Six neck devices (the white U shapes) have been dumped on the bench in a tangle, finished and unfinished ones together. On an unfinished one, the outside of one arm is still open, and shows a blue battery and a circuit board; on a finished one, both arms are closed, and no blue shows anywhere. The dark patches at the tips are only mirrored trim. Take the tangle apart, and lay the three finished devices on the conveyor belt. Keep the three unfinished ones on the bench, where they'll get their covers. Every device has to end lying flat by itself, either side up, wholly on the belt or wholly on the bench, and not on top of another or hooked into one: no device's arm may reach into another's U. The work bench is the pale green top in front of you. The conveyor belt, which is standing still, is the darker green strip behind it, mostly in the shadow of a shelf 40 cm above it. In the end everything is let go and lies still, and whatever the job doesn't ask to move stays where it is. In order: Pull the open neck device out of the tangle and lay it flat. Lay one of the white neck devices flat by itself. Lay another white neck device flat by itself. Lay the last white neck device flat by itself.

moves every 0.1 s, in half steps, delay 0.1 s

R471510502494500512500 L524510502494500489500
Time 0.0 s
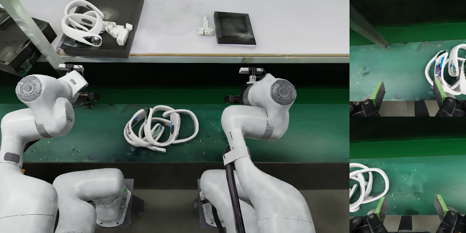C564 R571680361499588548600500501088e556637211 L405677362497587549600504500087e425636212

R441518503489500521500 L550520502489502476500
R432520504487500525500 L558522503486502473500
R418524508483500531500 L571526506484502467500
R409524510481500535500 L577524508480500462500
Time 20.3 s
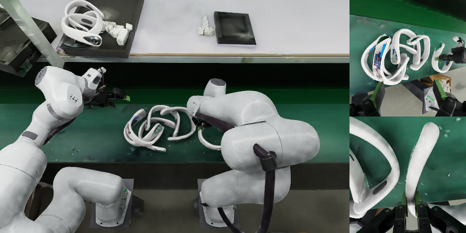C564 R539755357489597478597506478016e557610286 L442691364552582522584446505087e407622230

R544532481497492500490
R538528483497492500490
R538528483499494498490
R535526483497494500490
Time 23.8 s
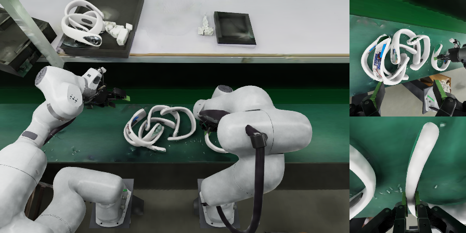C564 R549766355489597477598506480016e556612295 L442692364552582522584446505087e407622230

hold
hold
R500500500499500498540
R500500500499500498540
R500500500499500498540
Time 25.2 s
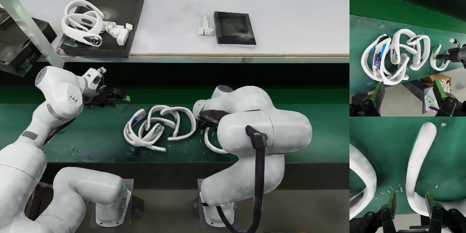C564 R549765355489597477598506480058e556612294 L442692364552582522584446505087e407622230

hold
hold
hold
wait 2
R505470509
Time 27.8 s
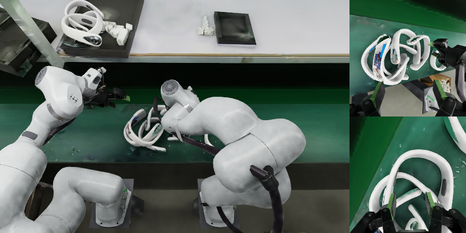C564 R506738377512597522553513416058e550610280 L442692364552582522584446505087e407622230

R450510544508526497500
R457510536505520496500
R463516534503516498500
R468518530503514498500
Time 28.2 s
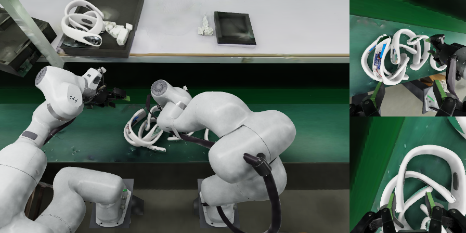C564 R500738381518595526542516411058e547611286 L442692364552582522584446505087e407622230

R471520528503514498500
R471522525502512499500
R472522522502512499500
R472520522502510499500
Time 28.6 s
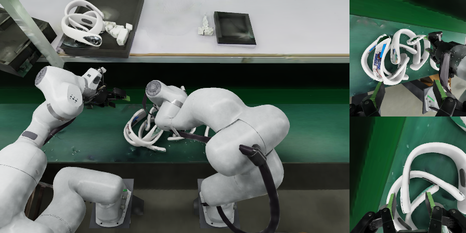C564 R497739384521594528536519409058e546612290 L442692364552582522584446505087e407622230

R472520519500510497500
R475518517499508498500
R478518514
R483516514
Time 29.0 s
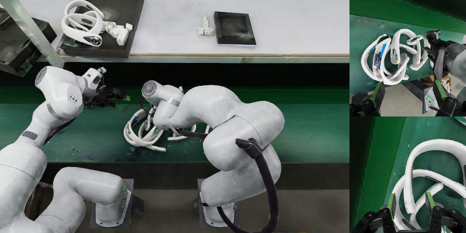C564 R495740385523593529531521407058e545612293 L442692364552582522584446505087e407622230

R487514510
R489512509
R489512509
R489512509
R491512507
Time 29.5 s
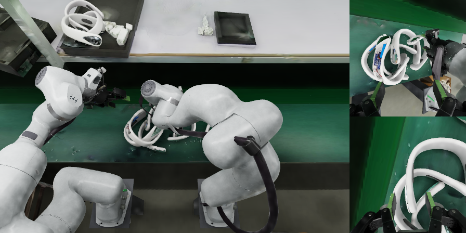C564 R495741386524593528531520407058e544613295 L442692364552582522584446505087e407622230

R491510505
R494506502
hold
hold
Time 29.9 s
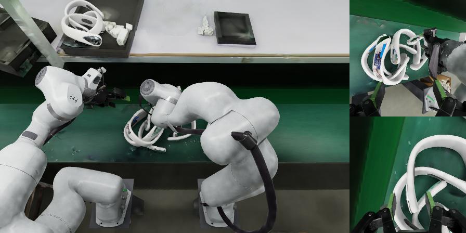C564 R493743387523593527531519407058e543614297 L442692364552582522584446505087e407622230

R502496499
R503496498
R503496498
R503496498
R503496498
R503496498
R503496498
R503496498
R503496498
R503496498
R503496498
R503496498
R503496498
R503498498
R503498498
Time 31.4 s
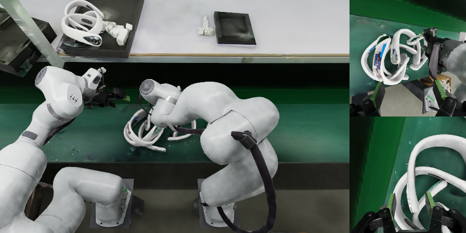C564 R493742387523593527531519407058e543614297 L442692364552582522584446505087e407622230

R503500498
R503502498
hold
hold
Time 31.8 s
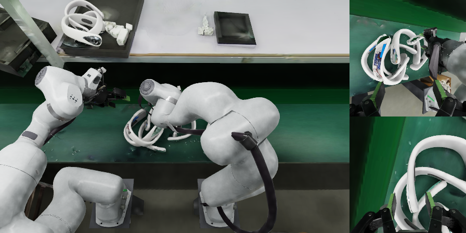C564 R493742387524593527531519407058e543614297 L442692364552582522584446505087e407622230

hold
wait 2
R506528508
R514550515
R516566518
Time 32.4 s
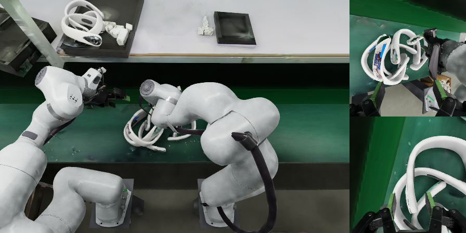C564 R494743387524593527532519407058e543614297 L442692364552582522584446505087e407622230

R509562518
R505564519
R499562521
R500558523500502503500
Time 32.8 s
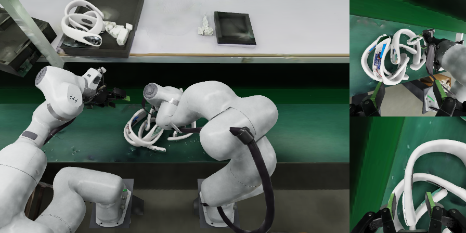C564 R497748388525593528533519407058e543615300 L442692364552582522584446505087e407622230

R497554522
R496548521
R492544522499504506500
R492542522499504506500
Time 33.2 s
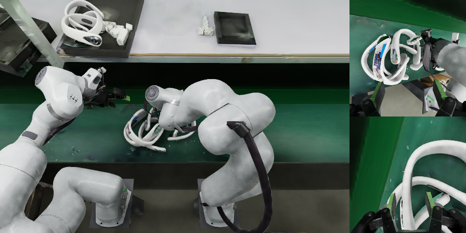C564 R499753388525593528533519408058e543616304 L442692364552582522584446505087e407622230

R491542525501504504500
R491542525
R490540523
R489534521
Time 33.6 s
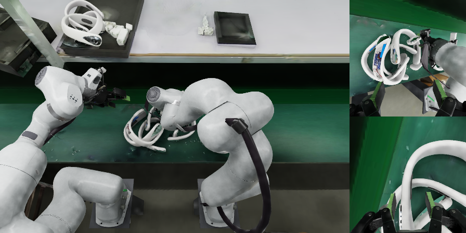C564 R500755389525592529533520408058e542617305 L442692364552582522584446505087e407622230

R486528521
R485524519498504504460
R485522519498504504460
R485524519498504504460
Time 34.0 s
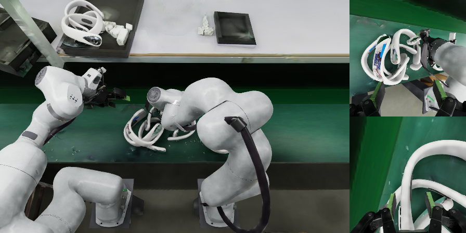C564 R500756389525593528533520408050e542618307 L442692364552582522584446505087e407622230

R487524515498504504460
R490522510498502501473
R497516502498500501482
R500512497500500500482
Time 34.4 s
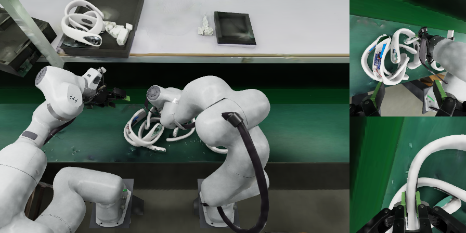C564 R498758392524593528531520407018e541619309 L442692364552582522584446505087e407622230

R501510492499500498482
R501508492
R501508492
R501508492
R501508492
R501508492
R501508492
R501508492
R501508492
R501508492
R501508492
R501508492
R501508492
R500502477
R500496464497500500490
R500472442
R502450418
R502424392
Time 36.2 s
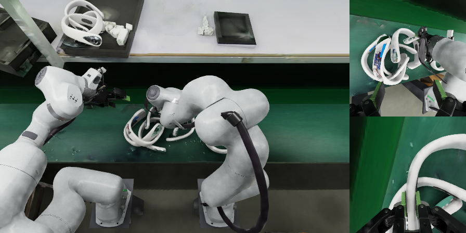C564 R498758392524593528531520407018e541619308 L442692364552582522584446505087e407622230

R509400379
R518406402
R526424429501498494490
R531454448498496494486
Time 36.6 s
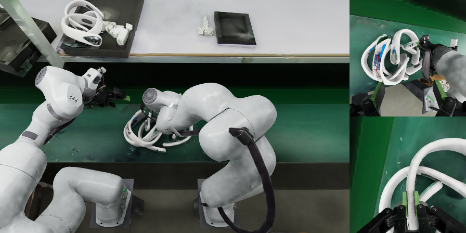C564 R494750382522593528529521407010e543615299 L442692364552582522584446505087e407622230

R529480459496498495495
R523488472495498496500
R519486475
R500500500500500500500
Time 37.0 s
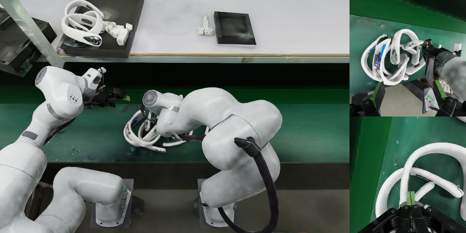C564 R496748378523593527530519407000e544613294 L442692364552582522584446505087e407622230

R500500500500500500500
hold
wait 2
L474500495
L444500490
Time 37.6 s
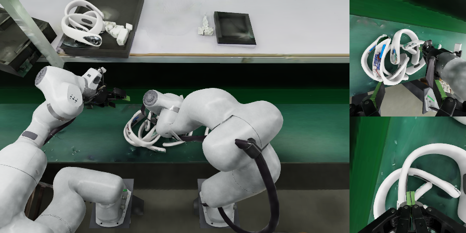C564 R497748377524594526530519407000e544613293 L441692364552582522584446505087e407622230

R478490502505504494514 L416500487
R457476500509508485512 L397498479
R446470502512510483512 L404496478
R437476514517510479524 L406494477
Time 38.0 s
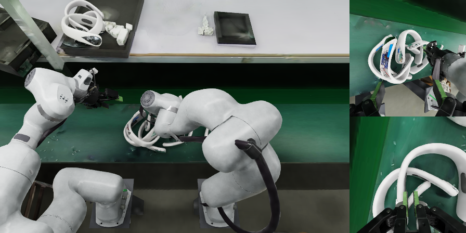C564 R495746376527592527529518406013e543613293 L432692363553582523583445506087e407622230

R439490522518512478524 L405496475
R445506527517512479524 L412496475
R458516528510508487511 L408498476
R470518526507504492500 L409498477498504504500
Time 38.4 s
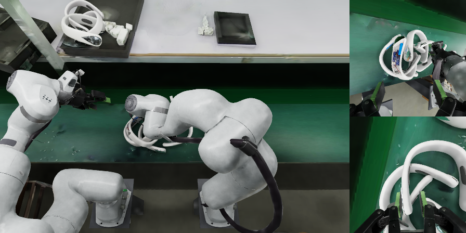C564 R489742375538587532527522406037e540614295 L419691361553581523583444505087e408623229

R481514525505502496500 L413500479496504505500
R487508523506502498500 L434502483495504504500
R488504520506502498500 L443502486495504504500
R489504519506502498500 L451504485495504504500
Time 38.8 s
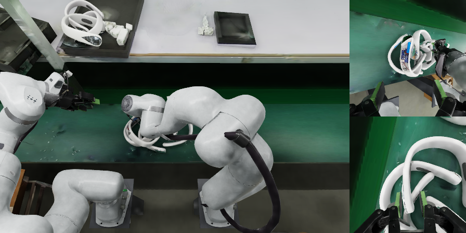C564 R487744376540586531526522406037e538615298 L408691359553581524583444505087e408622229

R489506516 L452504484496504505500
R492508509 L454502483496504505500
R495506506 L459502484
R500502503 L464500483
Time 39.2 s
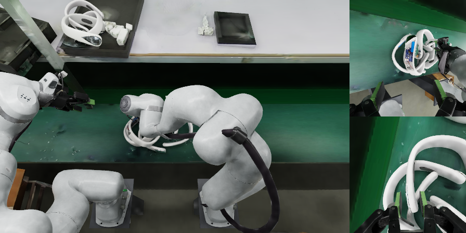C564 R486744378541585533526524406037e537616300 L403691359553582523583445505087e407621231

L468502485
R503496500 L469502483
R502496499e496496485 L469502483
R503496498e493496485 L472502484
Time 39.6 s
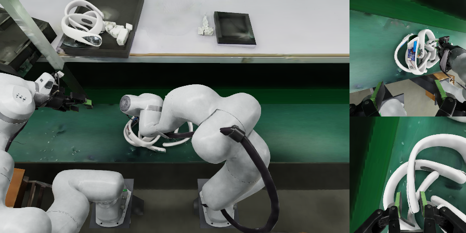C564 R485745379541585533525524406037e536617301 L399691358553582523583445505087e407621232

R500496497 L478502484
R497496492 L483502485
R498496494 L487502487
R501496494 L489502486
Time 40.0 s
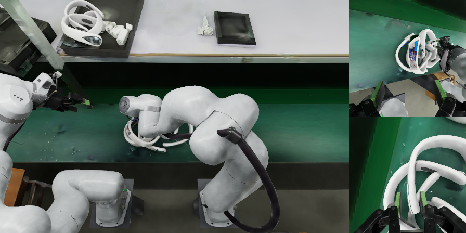C564 R485745379542584534526525407037e535617300 L398691358553582523583445505087e407621232

R502496496 L489502489
R504496495 L492500493
R504496495 L498500497
R504498495
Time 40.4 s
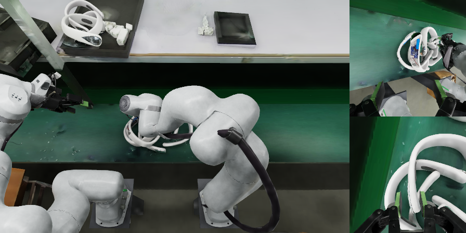C564 R485744379541585533525525406037e535617300 L396691356552583521584446505087e408621232

R505500494
R505502494
R504502495
hold
